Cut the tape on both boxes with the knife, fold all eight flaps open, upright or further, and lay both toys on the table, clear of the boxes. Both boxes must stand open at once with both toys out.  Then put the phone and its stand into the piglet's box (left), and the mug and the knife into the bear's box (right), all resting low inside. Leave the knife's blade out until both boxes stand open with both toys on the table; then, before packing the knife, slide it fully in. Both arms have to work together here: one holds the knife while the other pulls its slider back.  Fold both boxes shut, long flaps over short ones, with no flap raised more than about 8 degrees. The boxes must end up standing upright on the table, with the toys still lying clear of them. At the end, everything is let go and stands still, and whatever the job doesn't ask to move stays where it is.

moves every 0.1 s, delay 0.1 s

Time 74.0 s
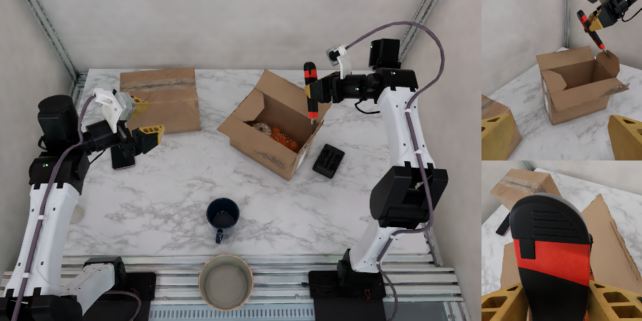C560 R545667404422549539560541569038 L457649366581517557557500418066

R498506489494499501490
R497504490494499501490
R488502499494500500490
R481499506494500499490
R482498507494501499490
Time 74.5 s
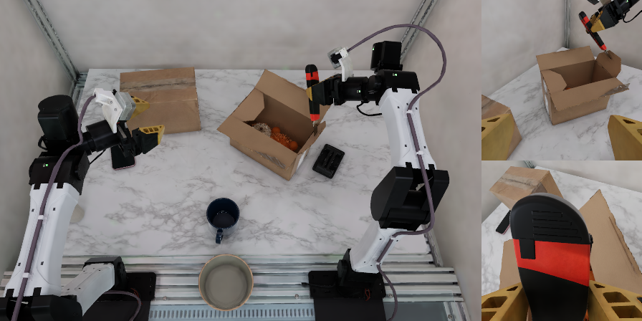C560 R546667403422549539560541569038 L457649366581517557557500418066

R480496509493501499490
R482502511490502499490
R484499513489503499490
R484495512488503499490
R490498508489502499490
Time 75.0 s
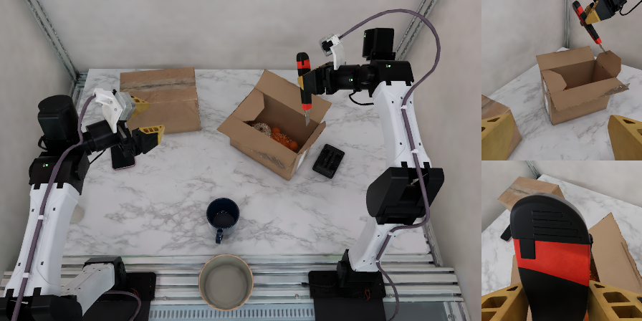C560 R539659406421548539559538571038 L457649366581517557557500418066

R496504504491502499490
R499515501490502499490
R499520501489502499490
R499519502489502499490
R499519502489502499490
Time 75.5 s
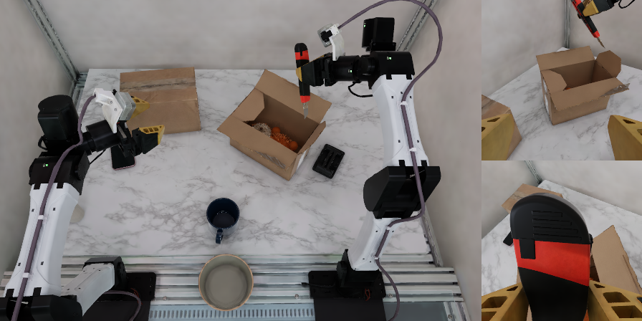C560 R537654407421547540559538572038 L457649366581517557557500418066

R499519502490502499490
R498518503490502499490
R498518503490502499490
R498518503491502499490
R499518503491502499490
R499518503491502499490
R499518503491502499490
R499518503490502499490
R499518503491502499490
R499517503491502499490
R499515503492502499490
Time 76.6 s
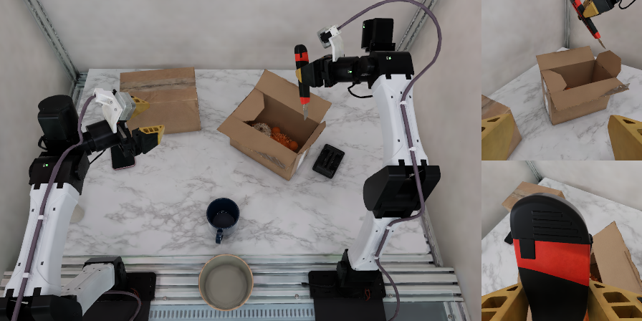C560 R537655407421548539559539571038 L457649366581517557557500418066

R499514503492502499490
R499514503493502499490
R499514503493502499490
R499514503493502499490
R499514503493502499490
R499514503493502499490
R499514503493501499490
R499514503493501499490
R499514503494501499490
R499514503494501499490
R499513503494501499490
R499513503494501499490
R497506504495509497490
R495499505496517494490
R495494507497524494490
R496482506500528494490
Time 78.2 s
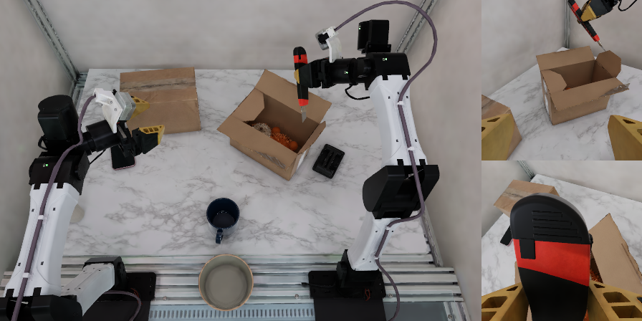C560 R536658408426553541565542563038 L457649366581517557557500418066

R502476508504530496490
R507477512505532498490
R510485514504533500490
R511489516503534501490
R511491516504534502490
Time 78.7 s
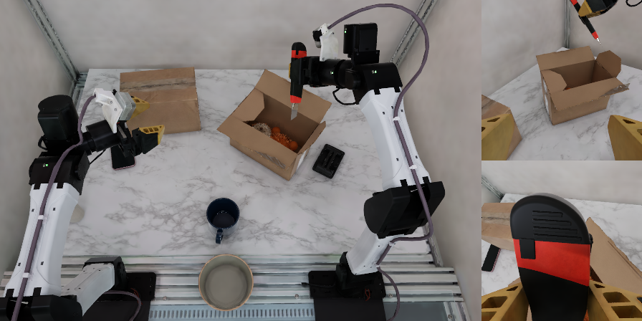C560 R534654407444556561583539541038 L457649366581517557557500418066

R512488515506534503490
R514487513507534504490
R516485512509534505490
R517486511510534506490
R518488509510535506490
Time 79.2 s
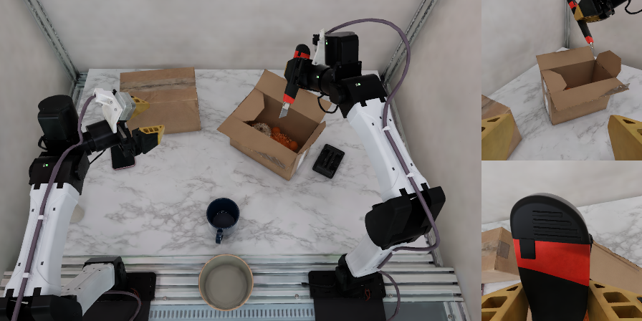C560 R535657410466556575591540511038 L457649366581517557557500418066

R518489507511535507490
R519490505511535507490
R521492502512535507490
R522492500513535507490
R523494496514535507490
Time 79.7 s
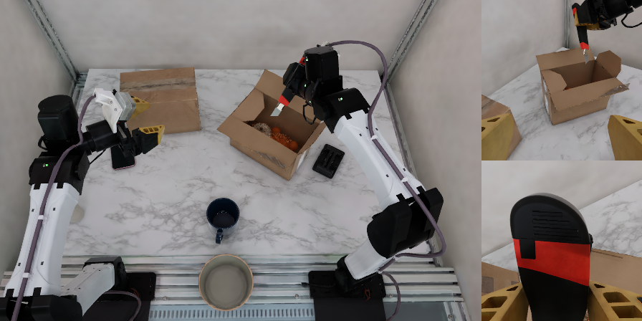C560 R538662410490553584588544483038 L457649366581517557557500418066

R523495493515535507490
R524496490516535507490
R525497487517535506490
R524499488516531505490
R523500489515528504490
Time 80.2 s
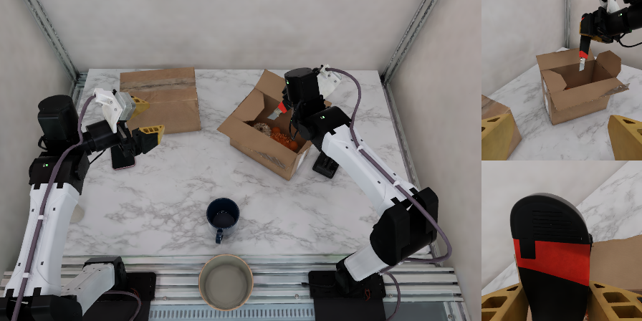C560 R542670406516548587577549459038 L457649366581517557557500418066

R518502495513521503490
R513504498511516502490
R506506503509511501490
R500507505508509500490
R496509508507507500490
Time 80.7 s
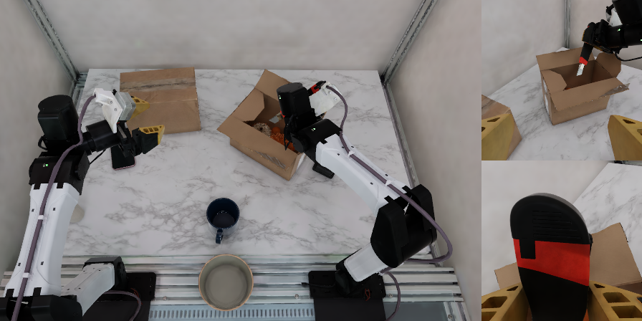C560 R546676404527543586569554451038 L457649366581517557557500418066

R494514509505507499490
R493519510504507498490
R494519509503507497490
R496514506503507497490
R498511505504507498490
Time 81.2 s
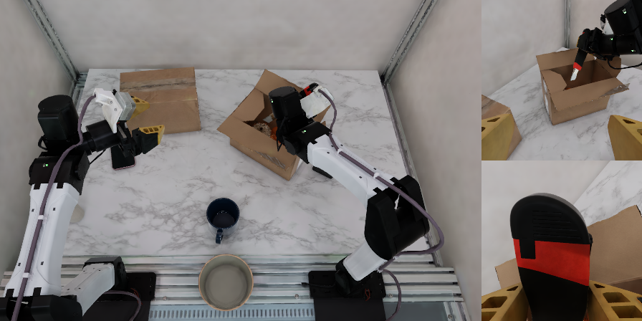C560 R542681407527541587568556452038 L457649366581517557557500418066

R500509504504507498490
R500510504503507498490
R500511504502507497490
R500511504502506497490
R502506503502506497490
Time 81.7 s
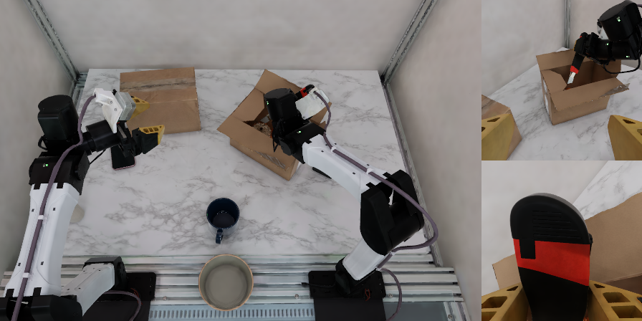C560 R540684408527541587567557452038 L457649366581517557557500418066

R505502502502505497490
R505501501502505496490
R505501501502505497490
R505501501502506497490
R505501501502506497490
R505501501502506497490
R505501501502506497490
R505501501502506497490
R505501501502505497490
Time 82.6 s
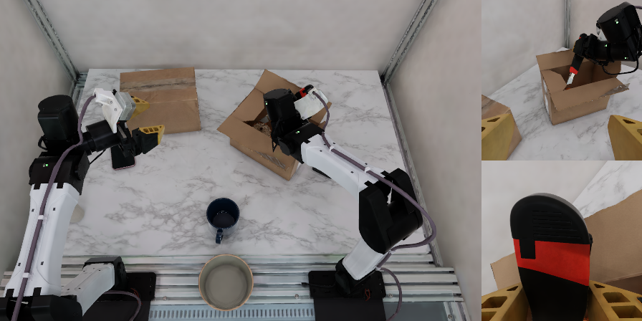C560 R540685409528541587567557452038 L457649366581517557557500418066

R503501501501504497490
R502498501502503499490
R501497501
R500497501
R500498500
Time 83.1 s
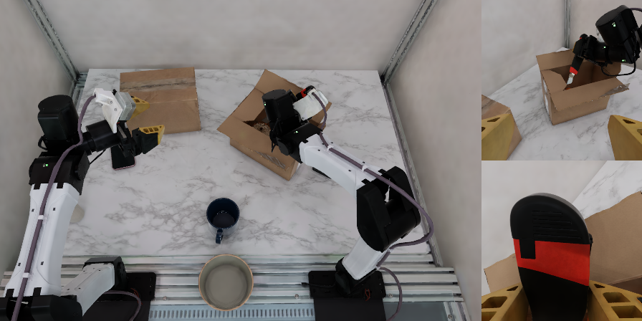C560 R541685409531540586567555450038 L457649366581517557557500418066

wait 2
R495499502500501499490
R490501504
R487500507
R487496509
R489491509
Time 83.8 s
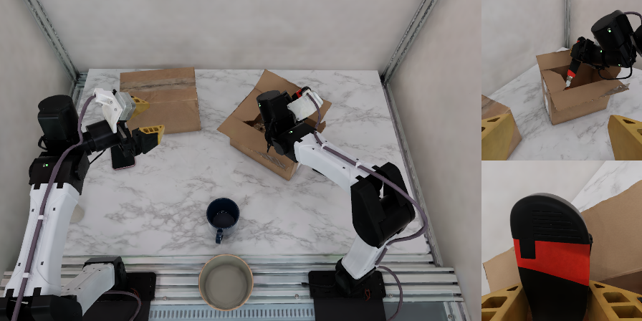C560 R538687410531540586567555450038 L457649366581517557557500418066

R490490508
R494488505
R496486502
R498481501
R498478501
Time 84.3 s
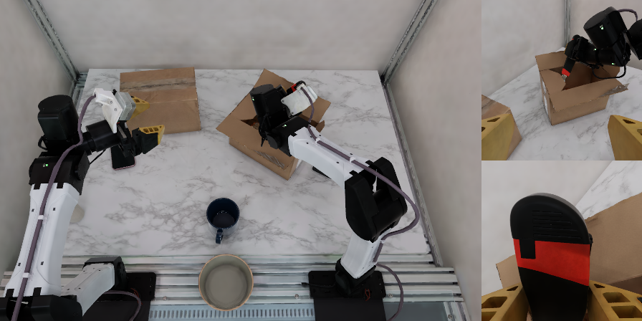C560 R534684413532539587567556451038 L457649366581517557557500418066

R497478501
R496480500
R495482501498501498490
R495484501497501497490
R494486502497501497490
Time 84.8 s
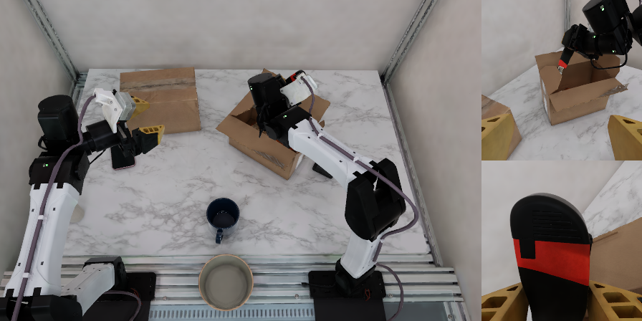C560 R532676414531537587566558452038 L457649366581517557557500418066

R494487502497501497490
R493487503497501498490
R493487503497501498490
R493487503497501498490
R492487503498501498490
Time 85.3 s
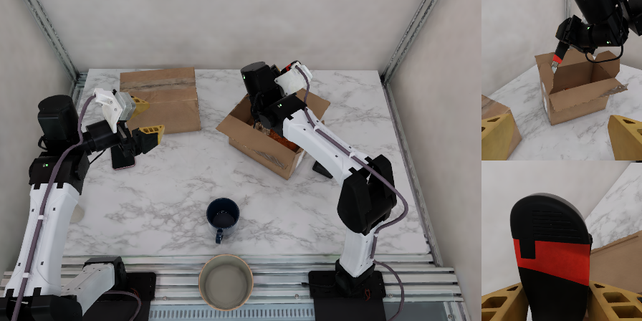C560 R528670417531538587566557451038 L457649366581517557557500418066

R491491504498501498490
R490494505497501498490
R489500505497501497490
R489502506497501497490
R489505505497501497490
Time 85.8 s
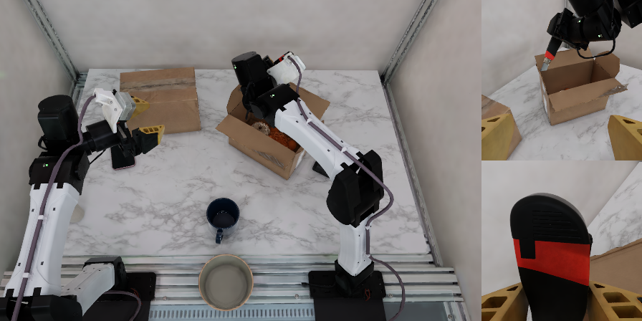C560 R523666421531537587566558452038 L457649366581517557557500418066

R489506505497501497490
R494505502497501498490
R498503499497501498490
R502501497497501498490
R502499497498501498490
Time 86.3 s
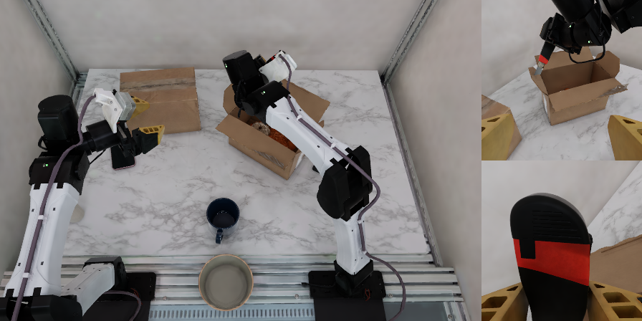C560 R519668423531538587566557451038 L457649366581517557557500418066

R512494495
R521488493499500499490
R527485488498500498490
R529481483
R524475486
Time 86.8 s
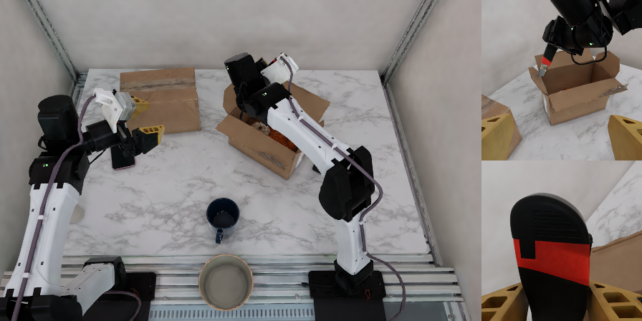C560 R522670422533539586567555449038 L457649366581517557557500418066

R521463485
R519458485499498500490
R515468488499498499490
R511474490
R509481491
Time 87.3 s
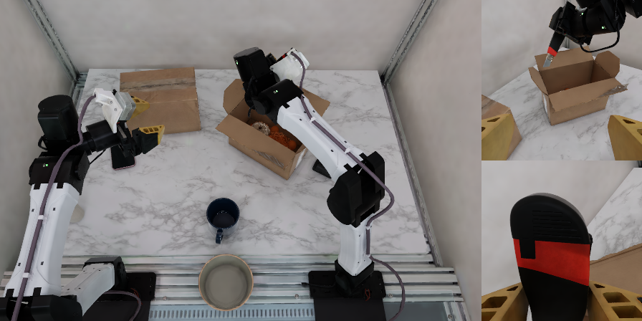C560 R526663419533538586566556450038 L457649366581517557557500418066

R509483491
R509483492
R509483492
R509483492
R508483492
R508483492
R509483492
R509483492
R508483492
R508483492
R508483492
R509483492
R509483492
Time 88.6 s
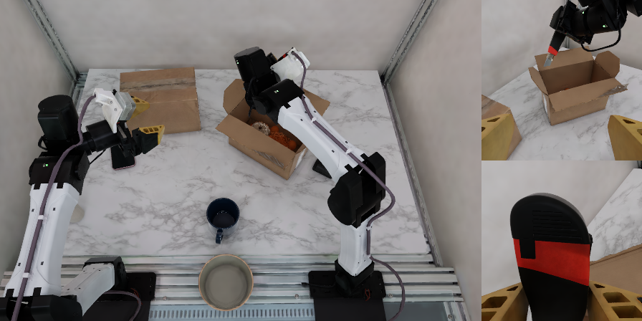C560 R526663419533539586566556450038 L457649366581517557557500418066

R508483493
R507484494
R507485494
R507485495
R507484495
R506484495
R506484495
R506484495
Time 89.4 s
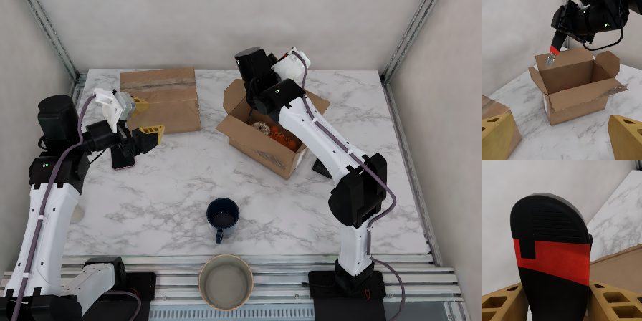C560 R527662418533539586567555450038 L457649366581517557557500418066

R506485495
R506485495
R506485495
R502483494501494508490
R497482493501489514490
R493479491502485520490
R490480490502483523490
R484481490502481524490 L509493502496503493514
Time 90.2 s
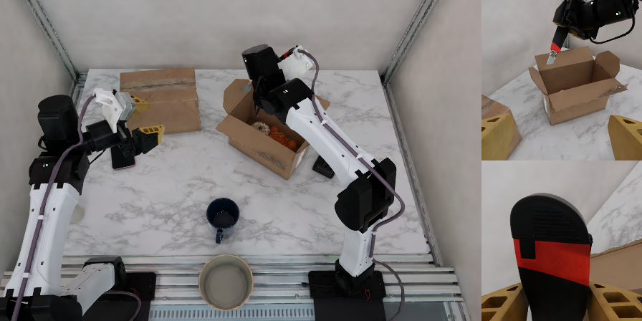C560 R525659416521543588566561455038 L457649366581517557557500418066

R479483490502479525490 L518486505491506487514
R476482488502478524490 L524482507486508483507
R475480485503478524490 L525480509483508481500
R475475482504477524490 L523476507482508481500
R475471479505476524490 L523471505483508480500
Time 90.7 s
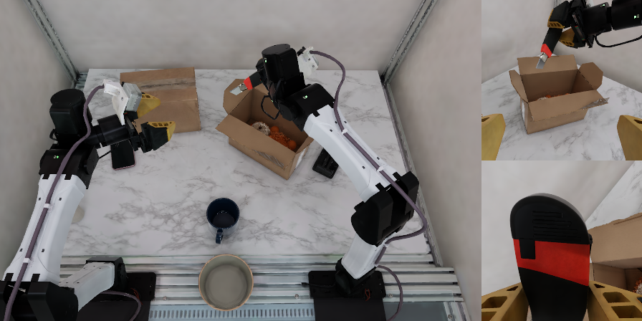C560 R520657411490546588558575467038 L464648369586513549551480416080

R475467476506476523490 L524470503484509481500
R475465474506475523490 L524472502483509481500
R475465471506475522490 L524473501482510483500
R476464468506474522490 L524473500482511483500
R478464464507473521490 L524474498481511484500
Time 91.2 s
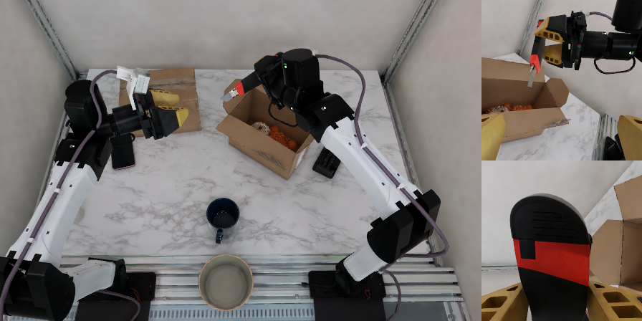C560 R513650402459541582546586480038 L473643370592503538535450421080

R479463461507472521490 L524476497481512485500
R480462457508472520490 L523477495481512486500
R481461454508471519490 L523477495481512487500
R483462450509471518490 L522478493481513488500
R486463448509471517490 L522479493481513489500
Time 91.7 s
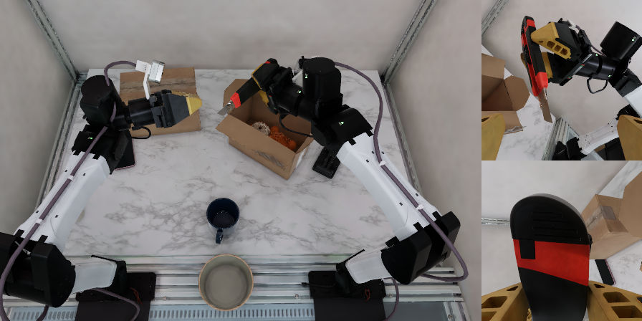C560 R508643388431529567532594492038 L483638369597495525514427433080

R490469460508477513490 L515482495486510492500
R492470459508477512490 L515484494486509493500
R493472455508476512490 L516484493486510493500
R495478460507480510490 L514486494489509494500
R497478455507478510490 L515487494487510494500
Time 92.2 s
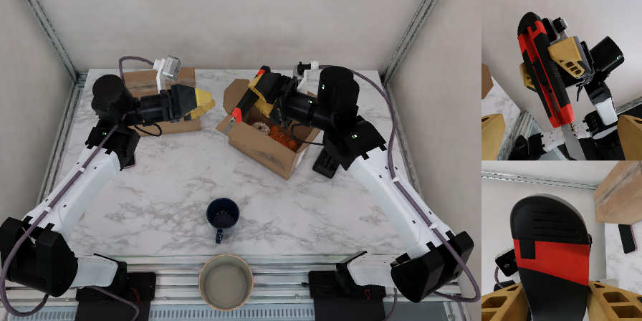C560 R506637374414517549521598502038 L490635366599490514498414450080

R499476452508477510490 L515488493486510494500
R500480457508479509490 L514488493488509495500
R501482457508479508490 L513488493489509496500
R501483459508480508490 L511489494490508496500
R502487461507482507490 L510489495491507497500
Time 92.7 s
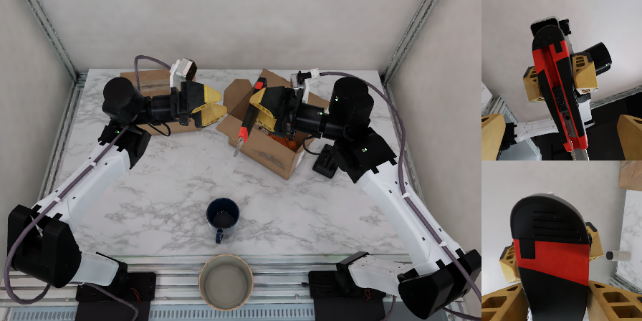C560 R506633361405508531512599510038 L496634363599487504489407466080

R503488464506483506490 L510491496492507497500
R503488472506487505490 L507492498494505498500
R502490481505490503490 L508492497493505498500
R501494487504493502490 L509493496492506498500
R500496491503495502490 L510493495492506498500
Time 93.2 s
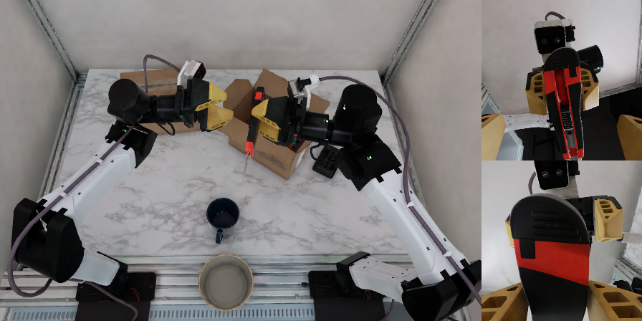C560 R506631353402503519506599514038 L499633360599485498485404478080

R500497493503496501490 L510494496492506498500
R500497493503496501490 L508494497493505498500
R500497493503496501490 L504494502495502498500
R500497493503496501490 L501495506497499498500
R500497493503496501490 L500495507
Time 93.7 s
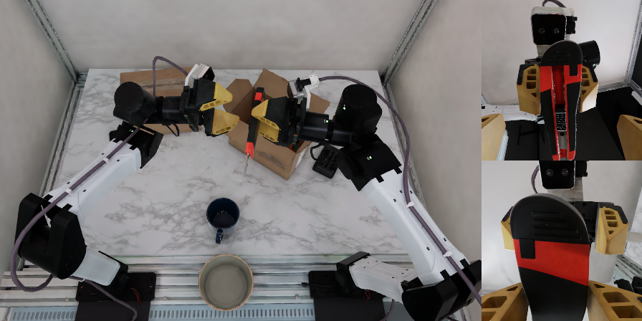C560 R506631353402503518506599514038 L501632358598483493482402488080

R500497494503497501490 L500496507
R500497495503497501490 L501496506
R500498497 L501496506
R501498497 L501497506
R501499498 L501497506
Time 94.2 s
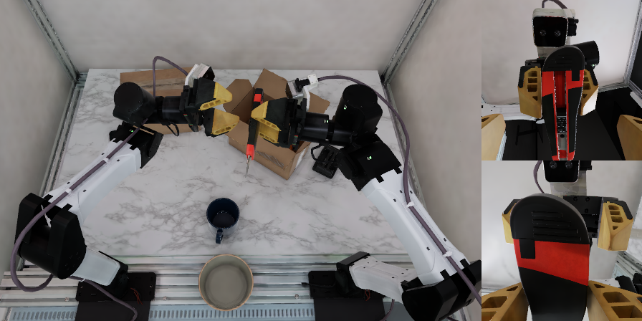C560 R506630351401502515505599515038 L501632358598483493482402489080

L501497506
L501497506
L501497506
L501497506
L501497506
L501497506
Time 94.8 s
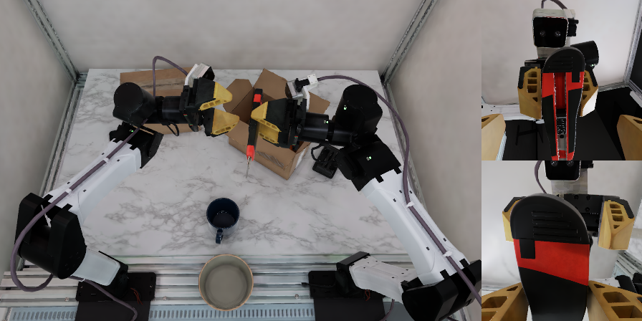C560 R506630351401502514504599516038 L501632358598483493482402489080

L501497506
L501497506
L501497506
L501497506
L501497504
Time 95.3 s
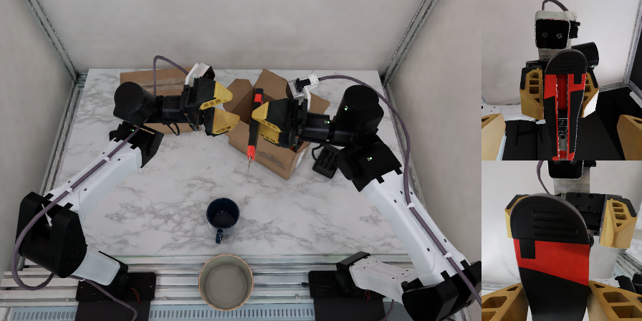C560 R506630351401502514504599517038 L502632358598483493482402489080

L500498503
L500498502
L500498502
L500498502
L500498503
L500498503
L500498502
L500499502
L508496501500498499500
L517494501500496499500
L522495502500496499500
L524501505498496501500
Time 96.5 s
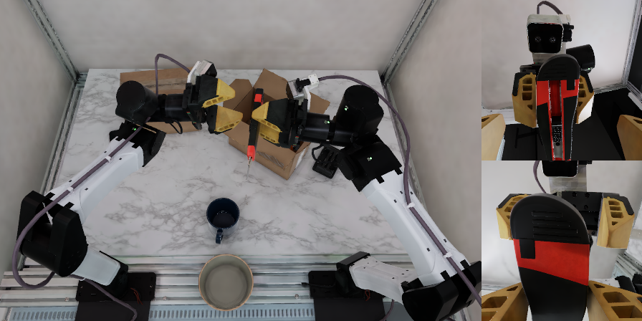C560 R506630351401502514504599517038 L504629358598481494480403488080

L521506509497495502500
L519508510497495502500
L517506507498496502500
L515504505499497502500
L511504504499497502500
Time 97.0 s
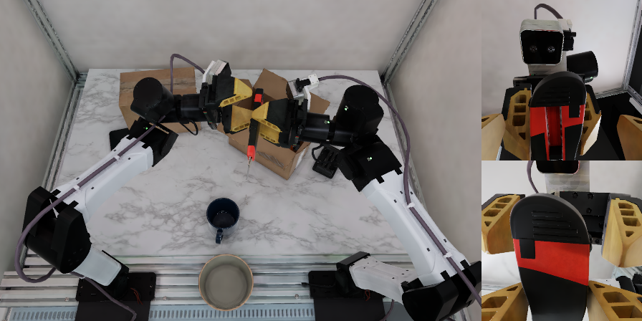C560 R506630351401502514504599517038 L511629359598480496480403488080

L510504504499497502500
L510505504499498502500
L512504503
L509504503
L504504502
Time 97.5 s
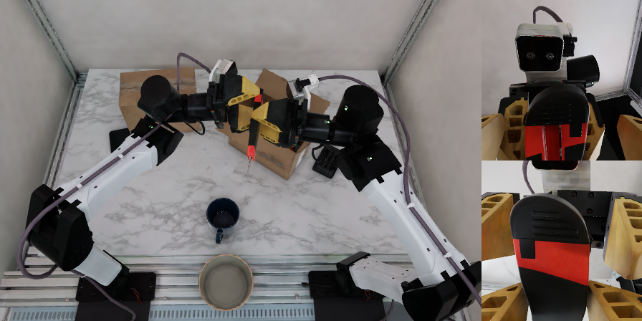C560 R506630351401502514504599517038 L515628359598480496480403489080

L499503502501499501500
L499503502
L499503501
L500503500
L500503500
L500503500
L500503500
L500503500
L500503500
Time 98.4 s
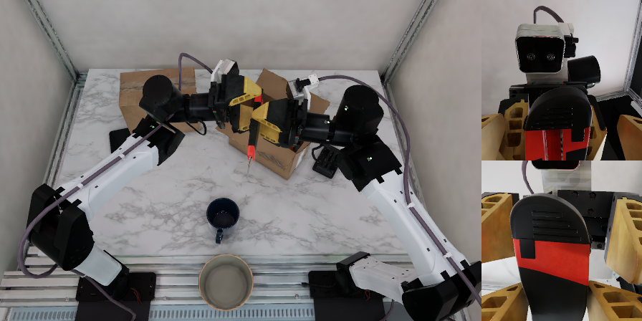C560 R506630351401502514504599517038 L515628359598480496480403488080

L500503500
L500503500
L500503500
L500503500
L500502500
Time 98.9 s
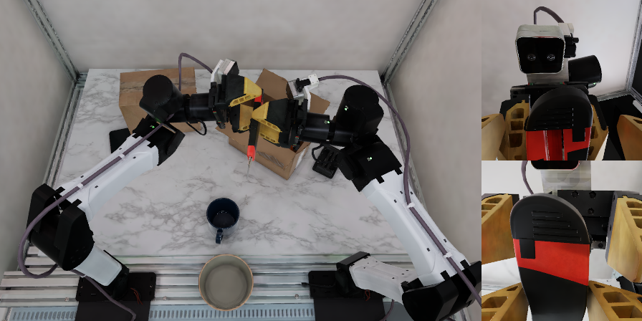C560 R506630351401502514504599517038 L515628359598481496480403487080

hold
hold
L500501499499500501460
L499501499499500501460
L499500499499500500460
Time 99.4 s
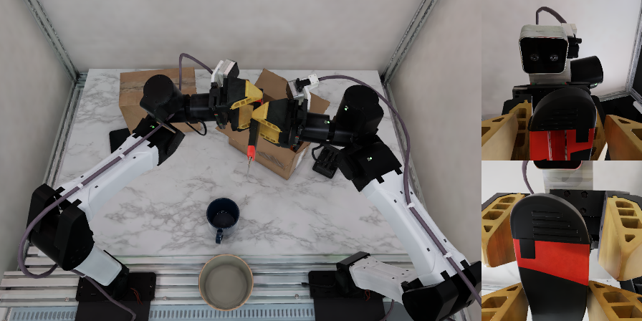C560 R507630351401502514504599517038 L515629359598481497481403488051

L499499499500500500460
L499499499500500500461
L499499499500500500462
L499499499500500500462
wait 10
R500499500500500500522
R500499500500500500522
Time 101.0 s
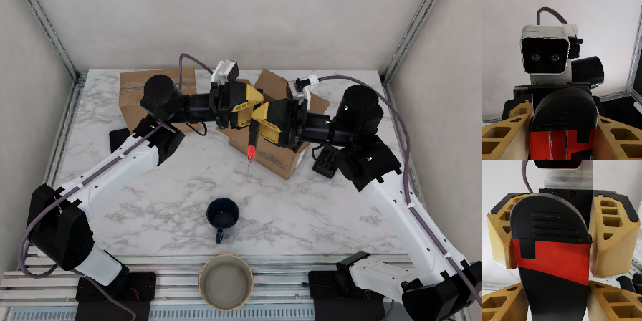C560 R507630351401502514504599516039 L515629359598482497481402488039

R500499500500500500520
L499497498
L499496498
L499496498
L499496498
L499496498
R511501498 L499496498
R522503495499500499500 L499496498
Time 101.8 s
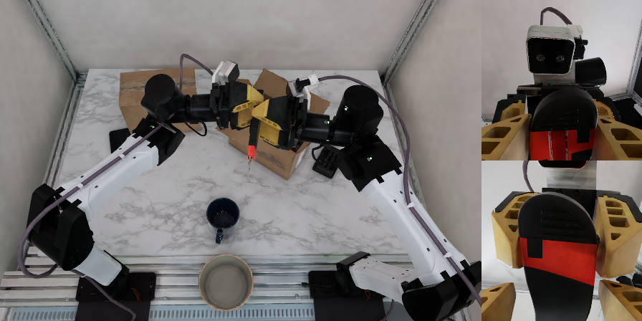C560 R507630351401502515504599516059 L515630359598483497482402490039

R529503492 L499496498
R530506487498498499500 L499496498
R527510486497496498500 L499496498
R526514488495495498500 L499497498
R514518506498500495481 L489500505506495500490
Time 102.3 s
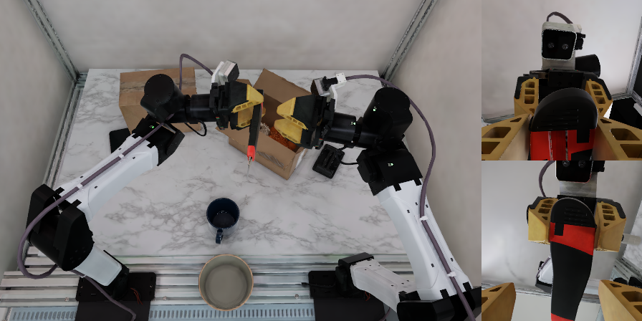C560 R519627351402500519504598520059 L515630359598482497482402490039

R502521521501504492481 L480503513511491502490
R494521527502506491490 L477503516512489503490
R494522537505510488500 L473505519515488505490
R496523541508513485500 L473509519515487507490
R498518531507511487500 L481512515511490506490
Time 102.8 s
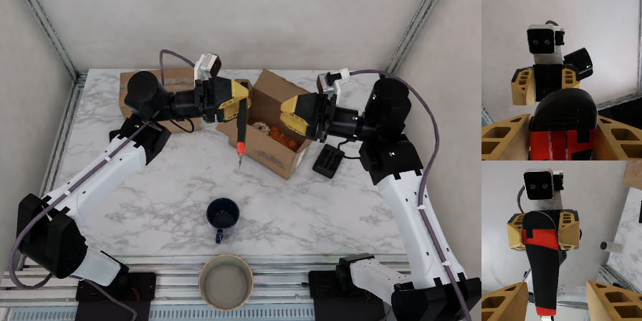C560 R521632359403506525513596524041 L507628363598483506485405472039

R500522532507511484500 L479514515511490507490
R500526533507511482500 L476515515513489508490
R500530537509510478500 L469516518515486510490
R502536538508510476500 L465515517517485511490
R504539535508509474500 L466515514518486512490
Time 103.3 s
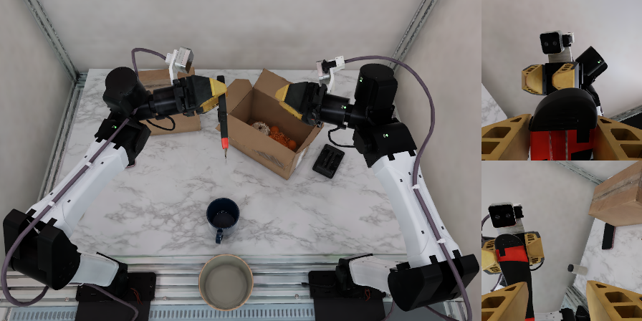C560 R520637372410519539533588533041 L495630369597488519499412453039

R505539532508507472500 L466517513518486513490
R506538528508505471500 L466520512517486514490
R506538525507503471500 L465521511517487514490
R508540522506502470500 L465522509516487515490
R508540519505501470500 L465521508516487516490
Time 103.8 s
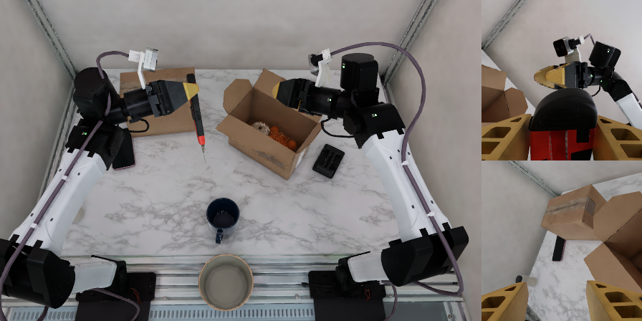C560 R522649384423539550561569539041 L479632372593495536522429433039

R509540517504499470500 L465522505516488517490
R510539515503498470500 L465522503516488517490
R511538513502496469500 L465524502515488518490
R512538511501495469500 L466524500514489518490
R512537508500494469500 L466524498513490519490
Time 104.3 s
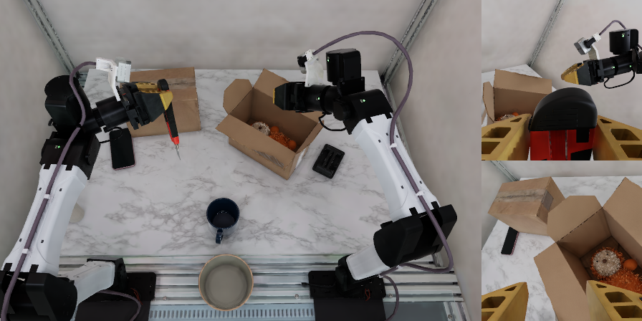C560 R525660391439558553579542545041 L464635372586502551546454424039

R513537506500493469500 L467525496513490520490
R513537504499491470500 L468526494512491521490
R514536503498491470500 L469527492512491521490
R514535502497490470500 L470528490511492521490
R514533500496489470500 L471529488510492521490
